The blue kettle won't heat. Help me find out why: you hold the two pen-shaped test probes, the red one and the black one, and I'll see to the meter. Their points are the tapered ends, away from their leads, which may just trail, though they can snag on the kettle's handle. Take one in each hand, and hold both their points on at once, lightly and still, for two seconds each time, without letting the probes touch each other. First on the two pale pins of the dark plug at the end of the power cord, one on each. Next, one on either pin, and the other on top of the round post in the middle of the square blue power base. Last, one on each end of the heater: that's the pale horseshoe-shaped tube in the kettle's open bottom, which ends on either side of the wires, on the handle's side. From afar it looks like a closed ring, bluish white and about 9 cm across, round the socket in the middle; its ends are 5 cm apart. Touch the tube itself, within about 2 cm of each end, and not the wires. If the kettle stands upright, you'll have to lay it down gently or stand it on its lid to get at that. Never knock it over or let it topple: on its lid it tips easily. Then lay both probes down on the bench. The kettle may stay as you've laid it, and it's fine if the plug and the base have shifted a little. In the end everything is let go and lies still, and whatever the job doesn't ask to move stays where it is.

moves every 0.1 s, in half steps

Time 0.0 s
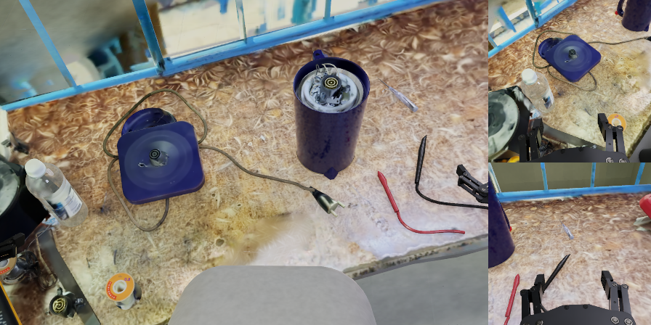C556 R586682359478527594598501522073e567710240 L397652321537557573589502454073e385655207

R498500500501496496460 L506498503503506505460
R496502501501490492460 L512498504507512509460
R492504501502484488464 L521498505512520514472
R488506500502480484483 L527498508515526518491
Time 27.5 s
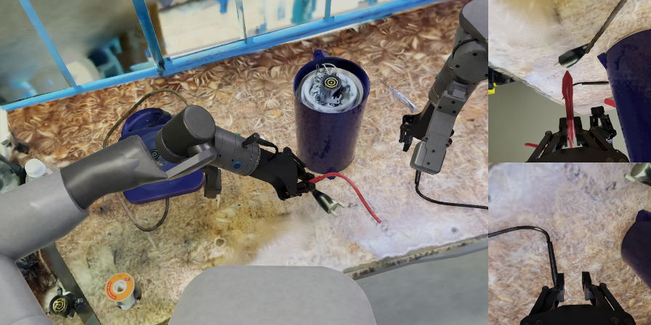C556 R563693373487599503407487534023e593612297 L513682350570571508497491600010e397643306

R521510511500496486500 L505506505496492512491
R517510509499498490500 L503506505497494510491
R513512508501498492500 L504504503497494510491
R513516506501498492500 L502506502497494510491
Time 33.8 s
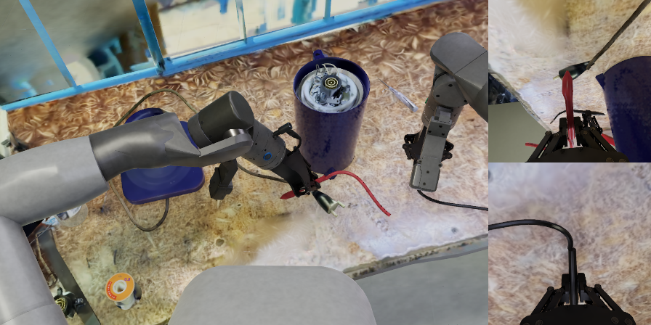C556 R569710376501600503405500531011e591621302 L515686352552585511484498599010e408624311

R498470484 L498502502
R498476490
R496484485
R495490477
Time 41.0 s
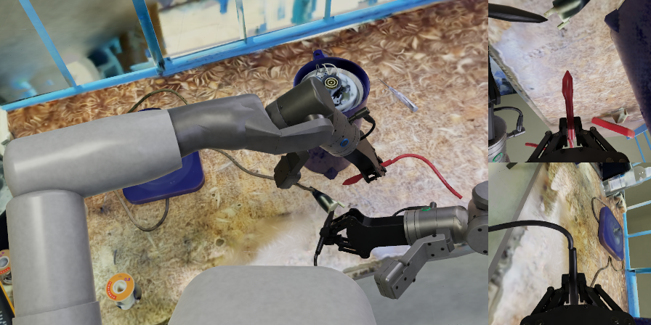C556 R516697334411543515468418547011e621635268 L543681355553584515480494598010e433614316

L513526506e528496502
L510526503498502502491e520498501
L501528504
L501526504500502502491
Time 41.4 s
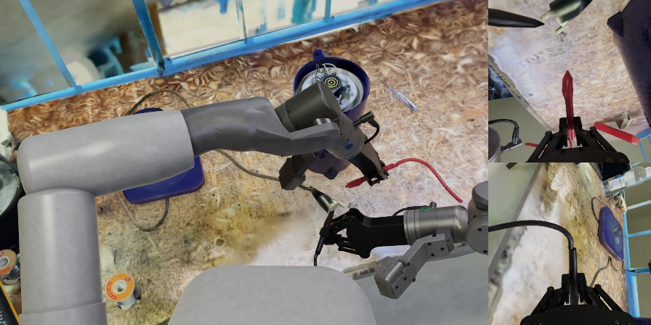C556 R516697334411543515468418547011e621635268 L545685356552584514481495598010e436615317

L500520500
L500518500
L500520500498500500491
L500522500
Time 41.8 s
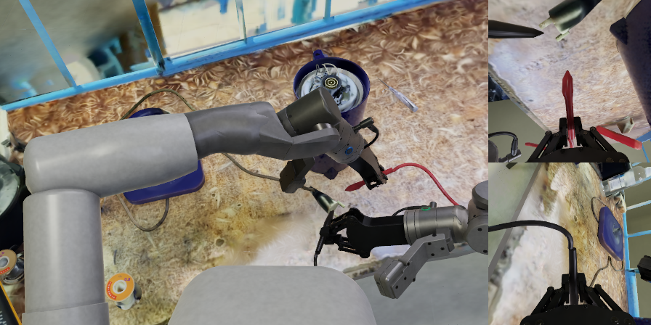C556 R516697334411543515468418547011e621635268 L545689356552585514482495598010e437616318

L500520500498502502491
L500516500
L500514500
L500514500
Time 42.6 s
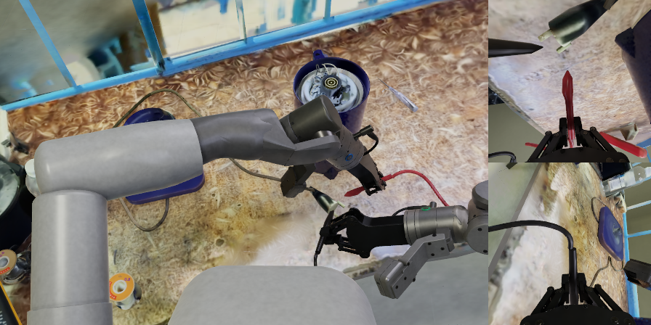C556 R516697334411543515468418547011e621635268 L545694356551585512483496599010e438620319

L498506500
L498508500
L500510500
L500508500
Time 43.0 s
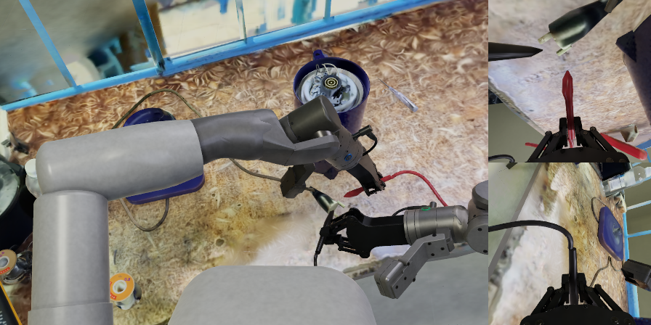C556 R516697334411543515468418547011e621635268 L545695357551585512483497599010e438621319

L500508500
L500508498
L498510498
L498510498
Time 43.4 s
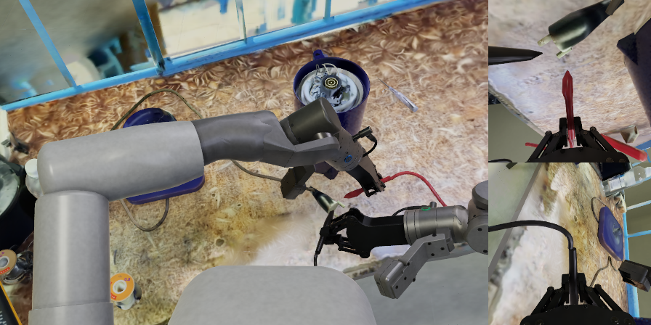C556 R516697334411543515468418547011e621635268 L545696357551585512483497599010e438621319

L498510500
L500510500
L500508500
L500504500e495512503
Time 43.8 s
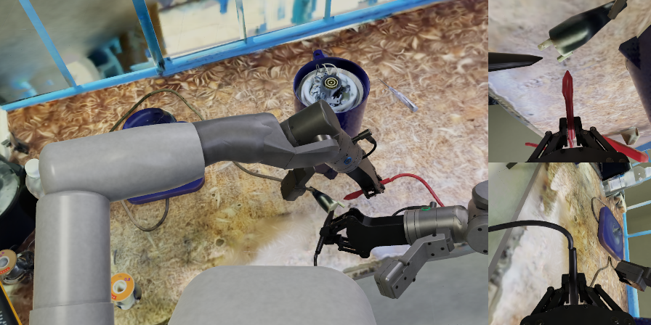C556 R516697334411543515468418547011e621635268 L545698357551585512483496599010e438622320

L498502500e495512503
hold
hold
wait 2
R500504500 L496504497
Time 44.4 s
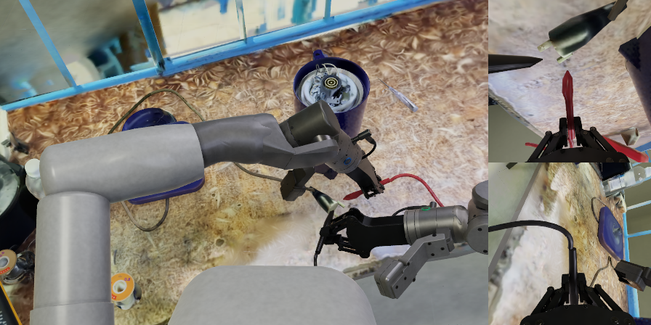C556 R516697334411543515468418547011e621635268 L545698357551585512483497599010e438624320

R502506502 L495506495
R502506502 L495508495
R502508500 L495506495
R502508500 L494506497
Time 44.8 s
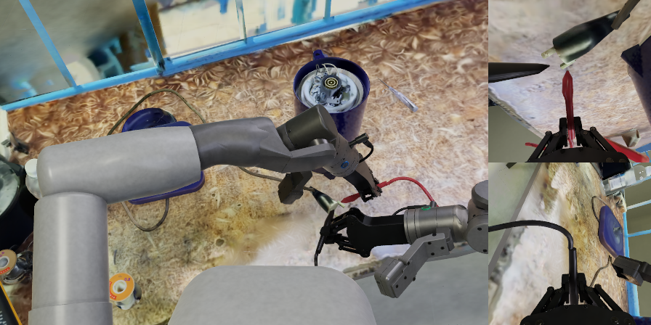C556 R516698334411543515468417547011e621635269 L544699356551585512483497599010e437624320

R502508500 L496504497
R502508500
R502508500
R502508502
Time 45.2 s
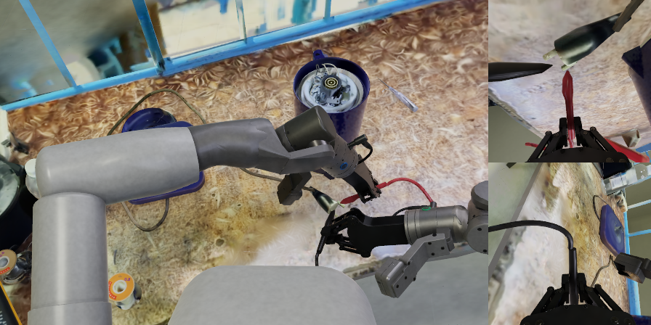C556 R517699335411543515468417547011e621635269 L543699355551585512483497599010e436624320

R500506500
R500508498 L500504500
R500508498 L500506500
R500508500 L500508500
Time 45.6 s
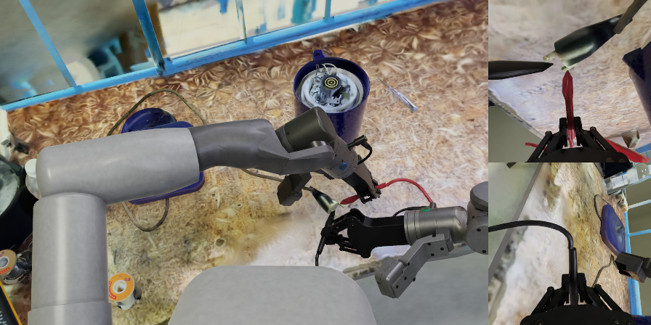C556 R517700335411543515468417547011e621636270 L543700355551585511483497599010e436624320

R500508500 L500506500
R500510498 L500506500
R500508498 L500506502
R500506498 L500506500
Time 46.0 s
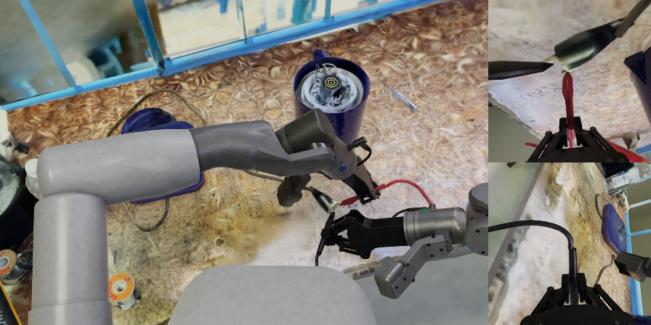C556 R517701335411543515468417547011e621636270 L543701356551585511483497599010e436625320

R500506498 L500504500
R500506498
R500504498
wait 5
R500504500 L500502500
R500506500
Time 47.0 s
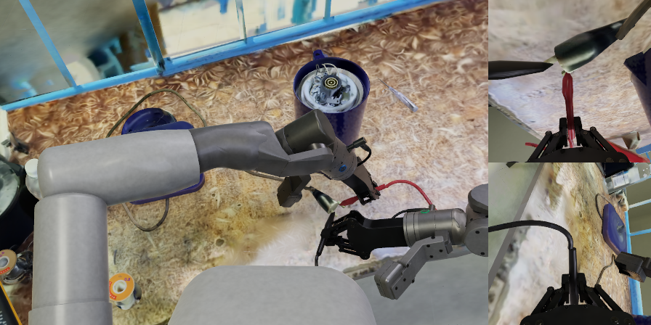C556 R517702335411543516469417547011e621636270 L543701356551585512483497599010e436625320

R500506500
hold
hold
hold
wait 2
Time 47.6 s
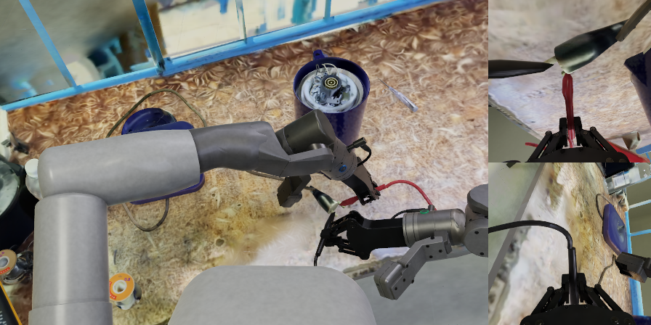C556 R516702335411543515468417547011e621636270 L543701356551585512483497599010e436625320

hold
hold
hold
hold
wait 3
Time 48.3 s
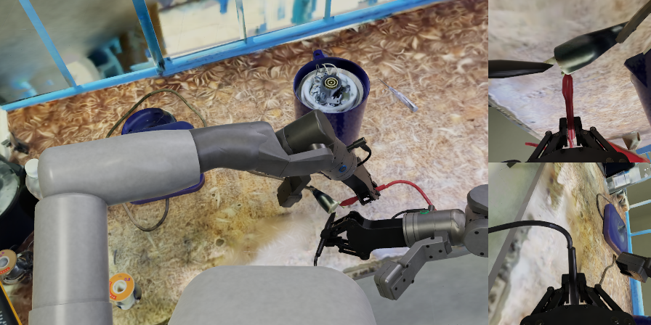C556 R517702335411543515468417547011e621636271 L543702356551585512483497599010e436625320

hold
hold
hold
hold
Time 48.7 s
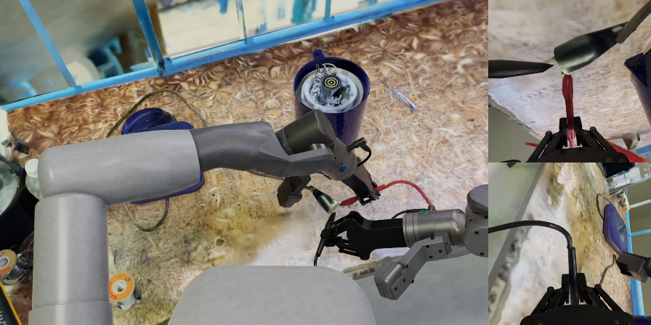C556 R517702335411543515468417547011e621636271 L543702356551585512483497599010e436625320

hold
hold
hold
hold
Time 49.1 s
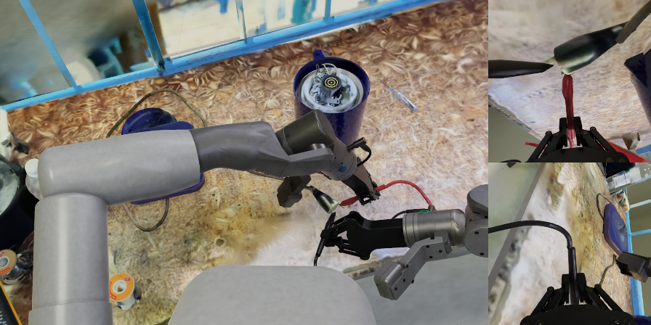C556 R517702335411543515468417547011e621636271 L543702356551585512483497599010e436625320

hold
hold
hold
hold
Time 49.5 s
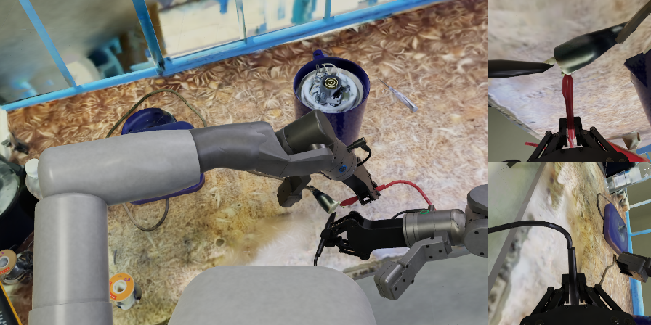C556 R517702335411543515468417547011e621636271 L543702356551585512483497599010e436625320

hold
hold
hold
hold
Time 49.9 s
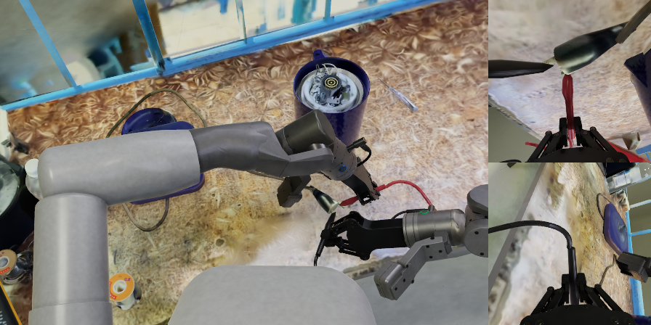C556 R517702335411543515468417547011e621636271 L543702356551585512483497599010e436625320

hold
hold
hold
hold
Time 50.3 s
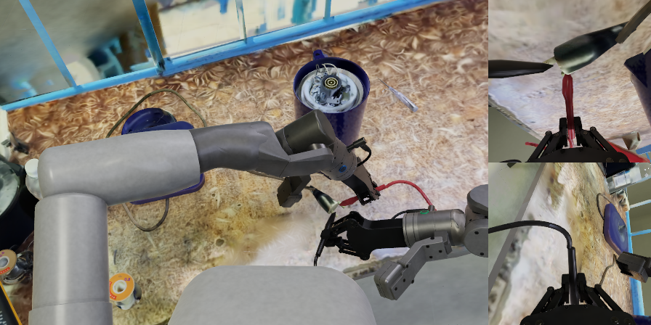C556 R517702335411543515468417547011e621636271 L543702356551585512483497599010e436625320

hold
hold
hold
hold
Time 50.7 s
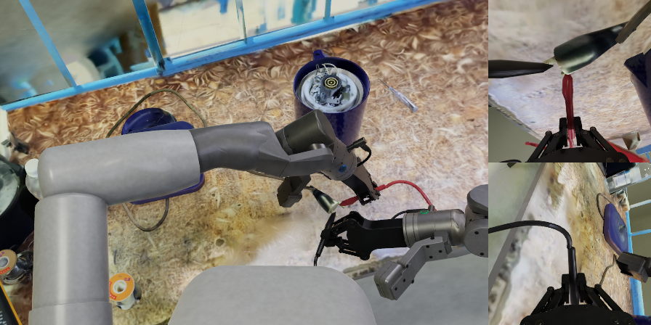C556 R517702335411543515468417547011e621636271 L543702356551585512483497599010e436625320

hold
R500496500 L498490500498498498491
R500494500 L496478499498496498491
R500494500 L496470499498494498491
R500490502 L496466501497490495491
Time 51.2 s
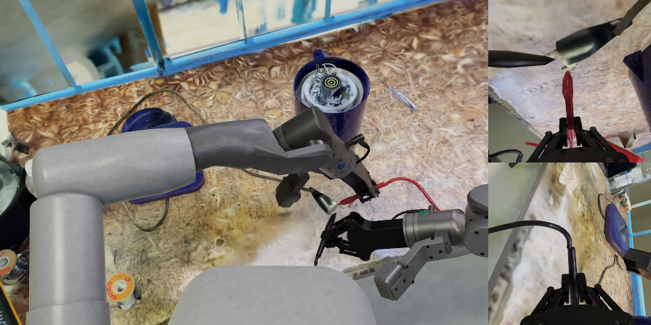C556 R517703335411544515468418547011e621636270 L542698355552585512480499598010e434624320

R500488502 L490468501495486493491
R500488502 L490474501495488495491
R498490502 L490476499495488495491
R498492502 L488476498495488493491
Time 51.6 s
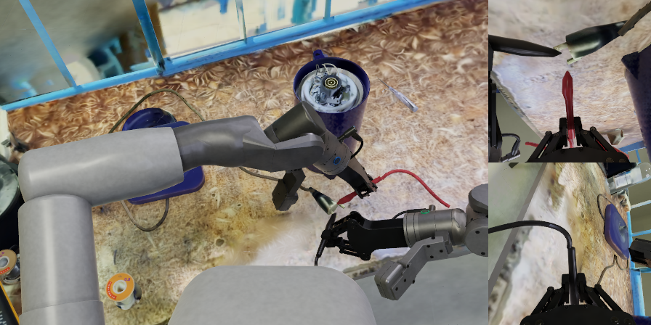C556 R517702334411544515468418547011e621636270 L541695355553584513471503596010e431624319

R499494504 L486476498495488493491
R499494504 L490482499497490495491
R500494502 L490484499496492497491
R498494502 L490484499496494497491
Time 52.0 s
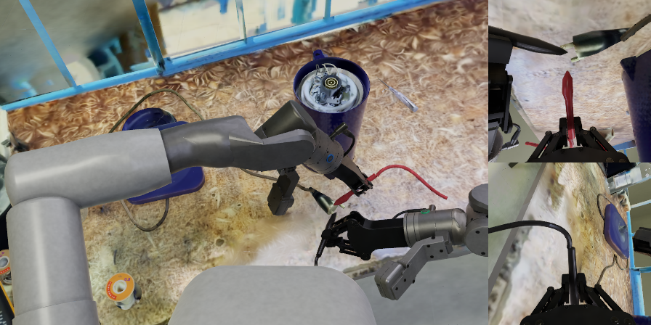C556 R517702334411544515468418547011e621636270 L538692355554583514465508593010e427624319

R498494502 L490482501498494498491
L490484499498494498491
L492484499499494496491
L492486501499494496491
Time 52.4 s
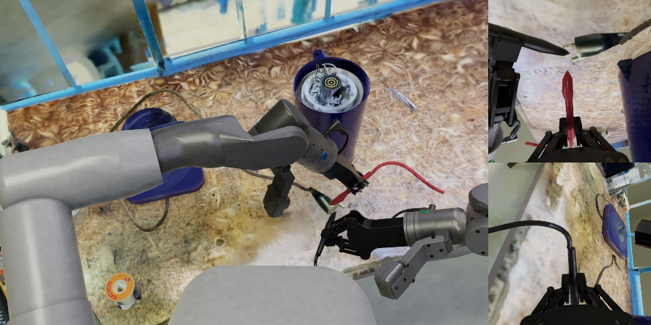C556 R517701335411543515468418547011e621636270 L536690355555582515460510591010e424624318

L496488501e495486495
L498488500e497484495
L494492501
L494492499500498500491
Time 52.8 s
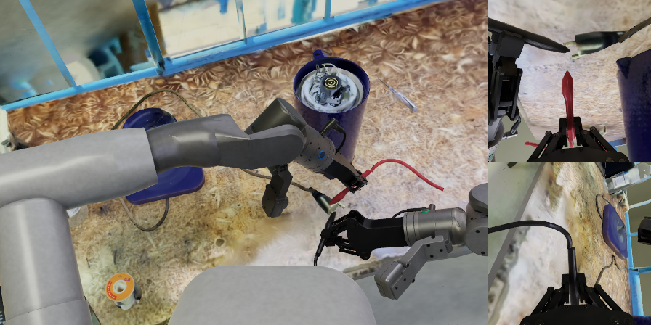C556 R517701335411543515468418547011e621636270 L535688354556582515459511591010e423622317

L494492501
L494492499
L494492499498498498491
L494492499
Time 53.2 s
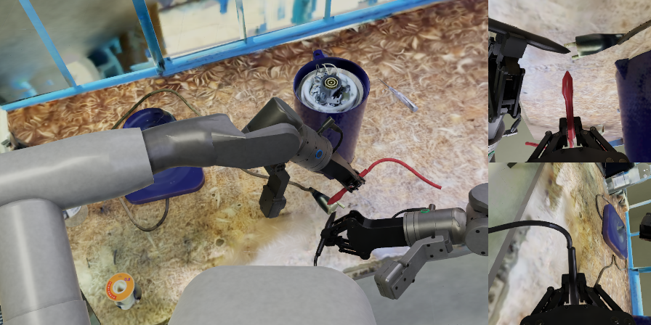C556 R517701335411543515468418547011e621636270 L534687354556582515458512590010e422622317

L494490501
L496490499
L496488499500498500491
L496488499
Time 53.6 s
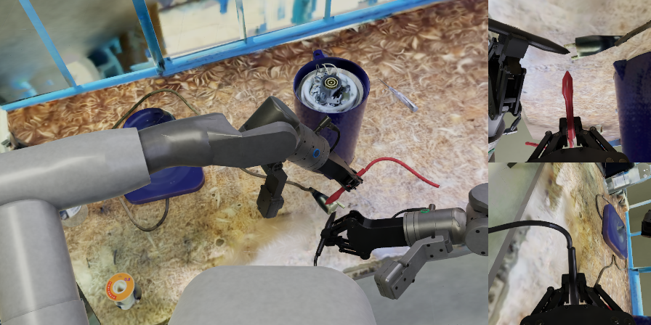C556 R517701335411543515468418547011e621636270 L533687354556582516457512590010e421621316

L496488501
L496490499500498498491
L498492500
L500492500
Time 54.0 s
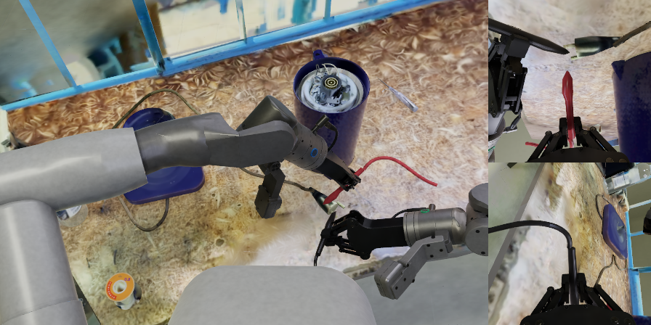C556 R517701335411543515468418547011e621636270 L532686354555582516456512589010e420621316

L502492500
L502492500
L502494500
L500496502
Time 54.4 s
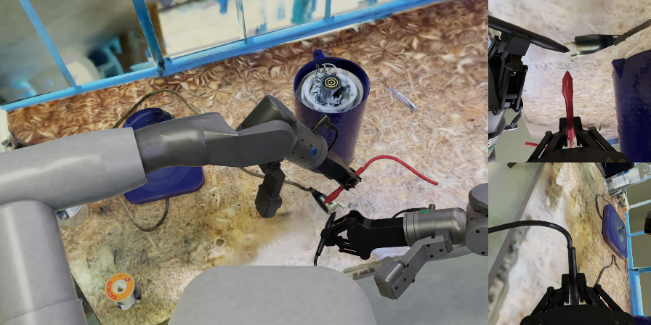C556 R517701335411543515468418547011e621636270 L532685354556581516456512589010e420621316

hold
Le502490498
Le502490498
hold
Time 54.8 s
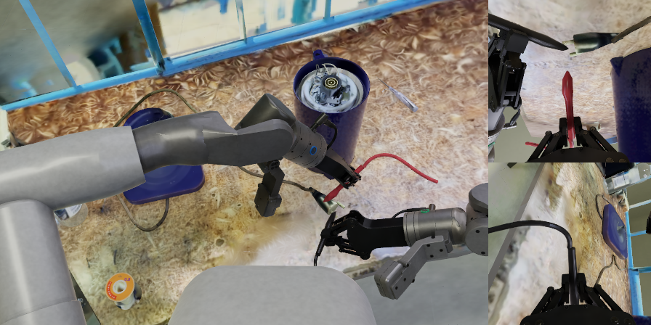C556 R517701335411543515468418547011e621636270 L532685355556581517456512589010e419620315

hold
hold
L477504503500500502491e487496494
L419510514503500509491e447492476
L347516520506500515491e404490453
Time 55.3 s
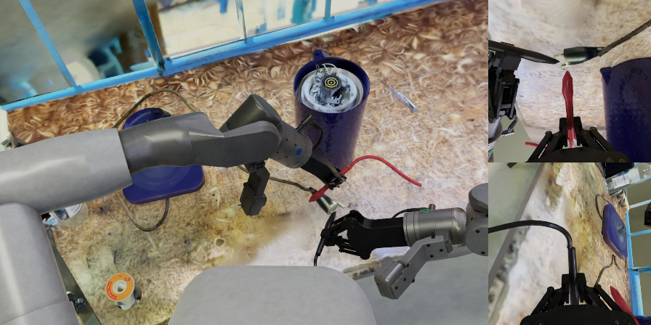C556 R517701335411543515468418547011e621636270 L521686356553583517457509590010e413619312

L307522508504498517491e377494429
L304526485498496516491e377502415
L339526470494494511491e399510418
L399516473495496505491e436510442
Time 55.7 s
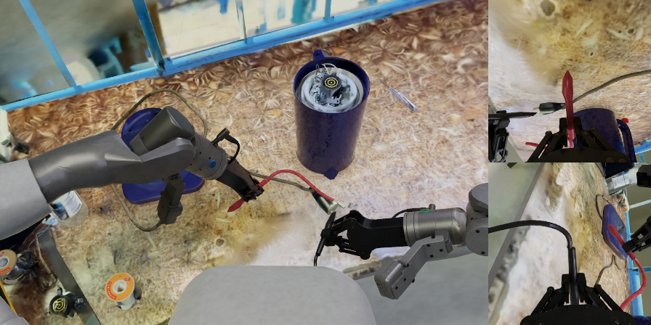C556 R517701335411543515468418547011e621636270 L487691353544588517455505589010e393620298

L460506486e474504474
L492500497
hold
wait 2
L443486595521478497491e480512483
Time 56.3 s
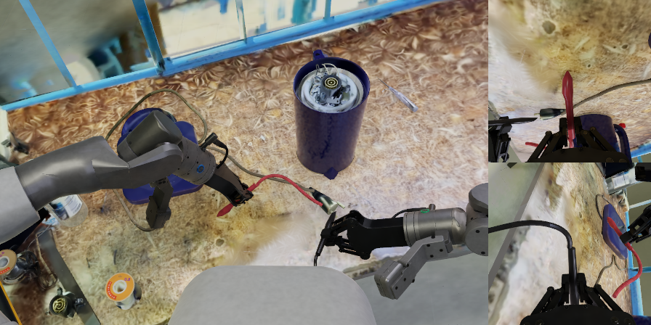C556 R517701335411543515468418547011e621636270 L483691355544588520452503588010e389621295

L304454754561434495491e449538450
L326464703547444495491e458532457
L331476629531456498491e467526463
L411486566518478501491e485514482
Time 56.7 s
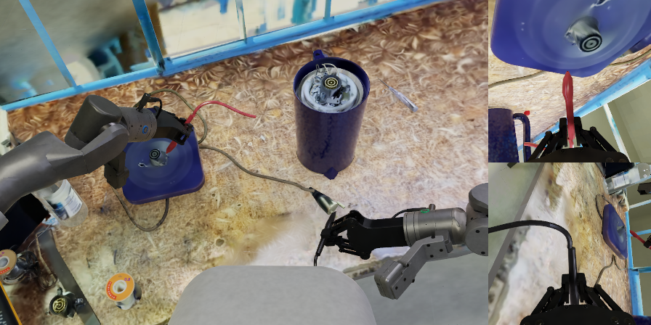C556 R517701335411543515468418547011e621636270 L451684391531574559426480565010e382626288

L449496531506486501491
hold
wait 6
L496504499
R498500500 L494508497
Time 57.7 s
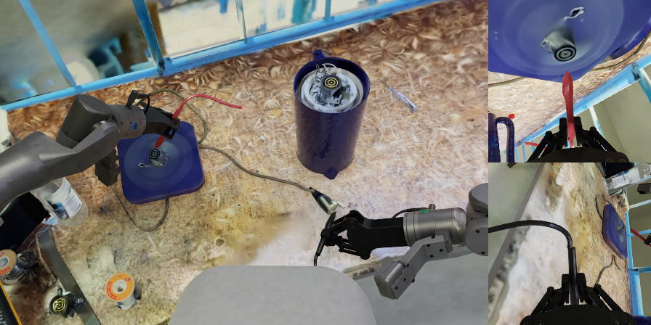C556 R517701335411543515468418547011e621636270 L448684393529574561424479562010e382627287

R496500499 L492508497
L494508497
L494510497
L495510495
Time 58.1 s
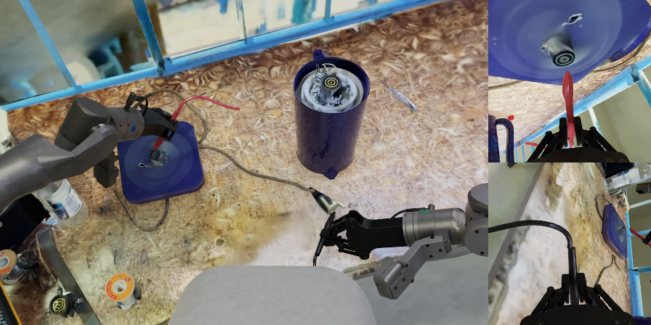C556 R516701335411543515468418547011e621636270 L447685392529574561424479562010e381627286

L495510495
L497508495
L496508497
L496508497
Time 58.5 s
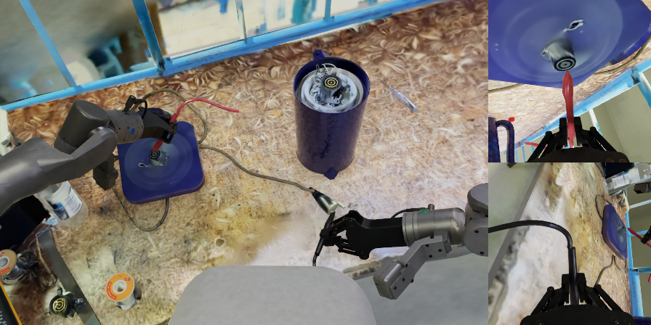C556 R516701335411543515468418547011e621636270 L446686392529574561424479562010e381628286

L496508497
L498510498
L498508500
R500504500 L498508500
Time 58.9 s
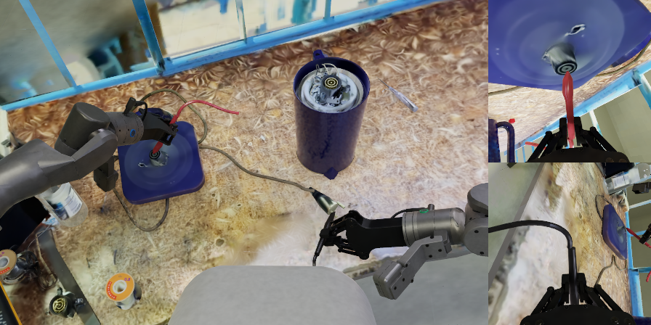C556 R516701335411543515468417547011e621636270 L446687392530574561424479562010e380628286

R500506500 L498508500
R500508498 L498508498
R502508500 L498508500
R502508500 L498506500
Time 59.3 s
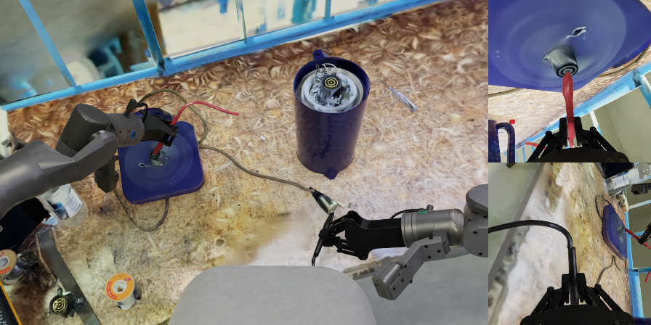C556 R516702335411543515468417547011e621636271 L446688392530574561424479562010e380628286

R502508500 L498506500
R502506498 L498504500
R502504498 L498504500
R502504498 L496504499
R502504498 L496504499
L498504498
L498504498
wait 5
R500502500
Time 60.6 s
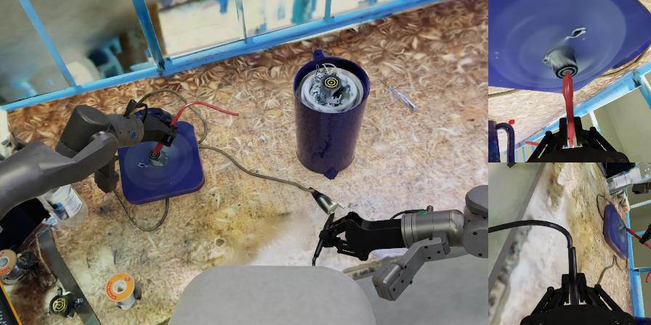C556 R516702335411543515468417547011e620636271 L446689392530574561424479562010e380628286

hold
hold
hold
hold
hold
